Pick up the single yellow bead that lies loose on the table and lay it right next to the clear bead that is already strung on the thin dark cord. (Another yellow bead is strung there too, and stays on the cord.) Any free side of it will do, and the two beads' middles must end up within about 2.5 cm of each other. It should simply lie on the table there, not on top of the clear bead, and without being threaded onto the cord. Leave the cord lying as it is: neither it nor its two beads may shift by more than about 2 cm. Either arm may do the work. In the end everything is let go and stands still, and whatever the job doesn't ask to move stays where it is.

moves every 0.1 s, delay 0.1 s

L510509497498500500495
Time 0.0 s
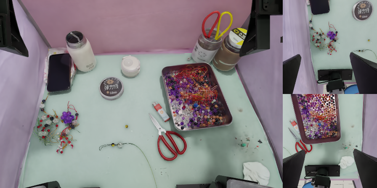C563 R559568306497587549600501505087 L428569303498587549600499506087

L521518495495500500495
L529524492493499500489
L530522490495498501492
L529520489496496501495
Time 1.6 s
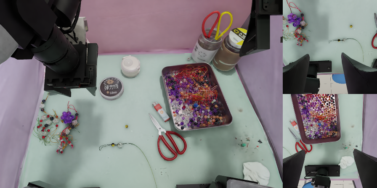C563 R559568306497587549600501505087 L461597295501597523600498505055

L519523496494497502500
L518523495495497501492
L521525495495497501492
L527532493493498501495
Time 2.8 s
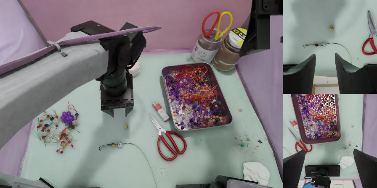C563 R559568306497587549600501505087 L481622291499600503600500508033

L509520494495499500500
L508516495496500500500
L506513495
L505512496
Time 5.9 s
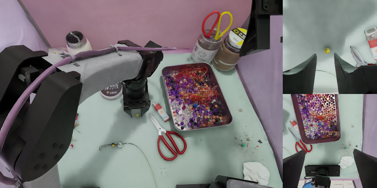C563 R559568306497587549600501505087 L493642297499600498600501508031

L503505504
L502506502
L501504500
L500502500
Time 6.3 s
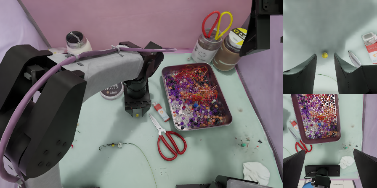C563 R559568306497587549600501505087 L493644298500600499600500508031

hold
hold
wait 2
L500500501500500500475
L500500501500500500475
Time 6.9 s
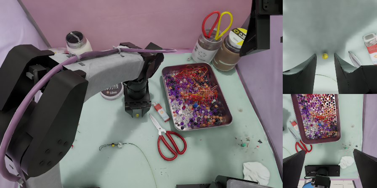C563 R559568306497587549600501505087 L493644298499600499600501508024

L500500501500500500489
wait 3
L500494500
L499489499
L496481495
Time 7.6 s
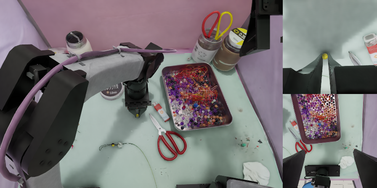C563 R559568306497587549600501505087 L493644298499600498600501508009

L493472491
L496473494503500498500
L499476499504500497500
L499484499503500498500
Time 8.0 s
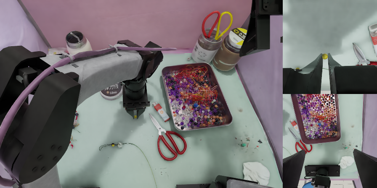C563 R559568306497587549600501505087 L492641296498600497600502508009

L498489498
L499489499
L499489498
L499490498
L499493499
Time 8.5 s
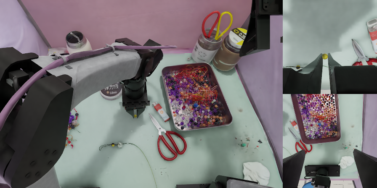C563 R559568306497587549600501505087 L492639296499600498600501508009

L499497499
L499500498
L499501499
hold
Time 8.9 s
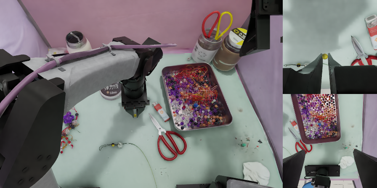C563 R559568306497587549600501505087 L492637296500600499600500508009

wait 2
L492500490
L484499481
L479501475
L481502478
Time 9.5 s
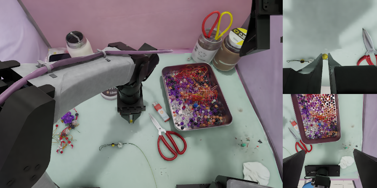C563 R559568306497587549600501505087 L488637290498600497600502508009

L484505482
L488508486
L491509490
L492509492
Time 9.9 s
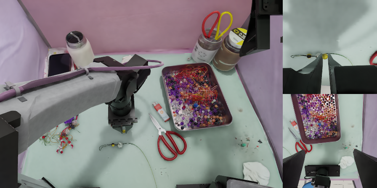C563 R559568306497587549600501505087 L482639282499600498600501508009

L495507495
L497506498
L498507499
L498508499
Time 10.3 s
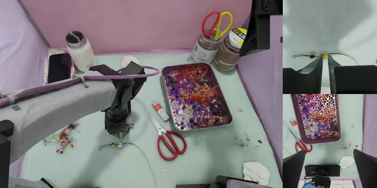C563 R559568306497587549600501505087 L480641279499600498600501508009

L499507499
L500506499
L501506501
L501504502
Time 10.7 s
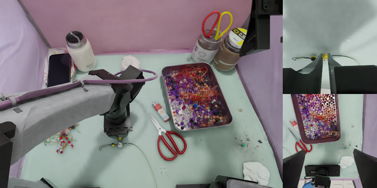C563 R559568306497587549600501505087 L480643277499600497600502508009

L501503503
L501502503
L501502503
L501502503
L501502503
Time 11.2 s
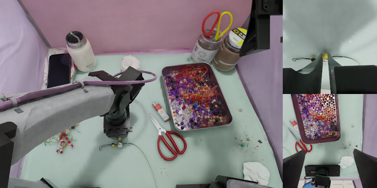C563 R559568306497587549600501505087 L479643277499600498600501508009

L501501502
hold
hold
L500501501500500500516
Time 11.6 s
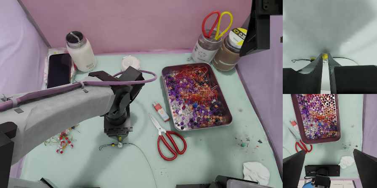C563 R559568306497587549600501505087 L480644278499600498600501508009

L500501501500500500516
L500501500500500500511
hold
hold
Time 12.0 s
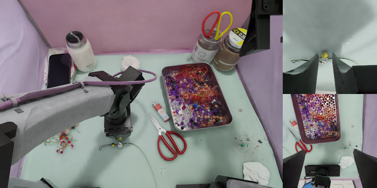C563 R559568306497587549600501505087 L480644278500600499600500508024

hold
L500496502501500499500
L500491505503500497500
L500481509506500495500
L500472513508500493500
L499460514510500492531
L500451515510501492531
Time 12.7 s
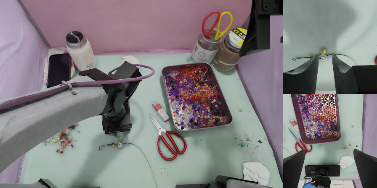C563 R559568306497587549600501505087 L480639280504600505599495509031

L502445517510501492540
L504445518510501493533
L503463513506501495522
L503479509504501497506
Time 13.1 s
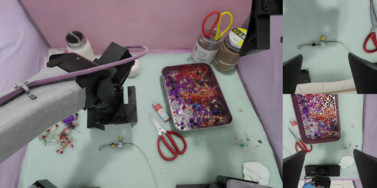C563 R559568306497587549600501505087 L480624283511599513599488509084

L501490505
L501491504
L501491504
L501491505
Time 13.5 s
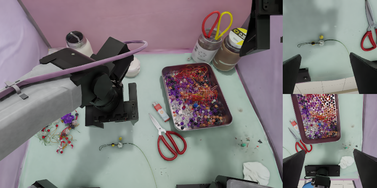C563 R559568306497587549600501505087 L480622284511598513599487508086

L501493505
L500496503
L499498501
hold
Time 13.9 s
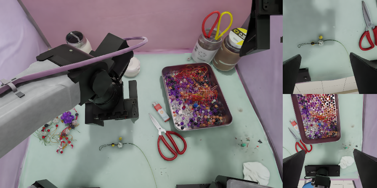C563 R559568306497587549600501505087 L480621285512598514599487508086

hold
hold
hold
hold
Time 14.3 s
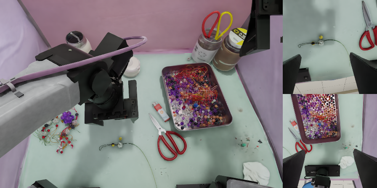C563 R559568306497587549600501505087 L480620285512598515599487507086

hold
hold
hold
hold
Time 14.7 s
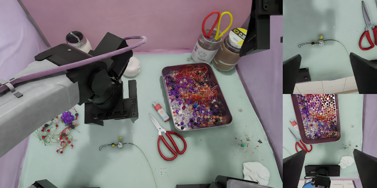C563 R559568306497587549600501505087 L480620285512598515599486507086

hold
hold
hold
hold
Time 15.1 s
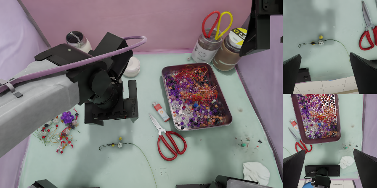C563 R559568306497587549600501505087 L480620285512598515599486507086

done
